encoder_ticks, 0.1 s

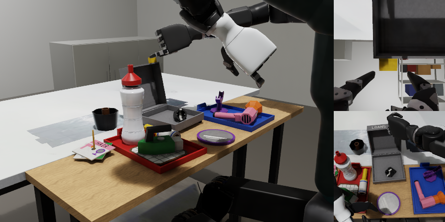R joints -88 -32 87 19 -76 -6 4, 629 -14 212, 89 9 -44, -10 99 0, 46, tips 21 64 204, 17 127 203, 3 69 135, -20 76 137, -43 84 138. L joints -115 49 -123 -34 112 5 45, 229 60 198, 24 -63 -74, -95 1 -32, 60, tips 4 74 186, 9 154 181, 20 97 133, 42 104 129, 65 111 125. Camera -164 746 349, 67 -68 -29, -72 -70 0
1050,1689,3033,2260,1180,1980,2098,46,21,64,204,17,127,203,3,69,135,-20,76,137,-43,84,138,735,2610,647,1658,3318,2101,2561,60,4,74,186,9,154,181,20,97,133,42,104,129,65,111,125

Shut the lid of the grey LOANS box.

1054,1703,3037,2294,1174,1983,2077,52,21,64,204,17,127,203,3,69,135,-20,76,137,-43,84,138,735,2610,647,1658,3318,2101,2561,62,5,75,186,9,154,181,20,97,133,42,104,129,65,111,125
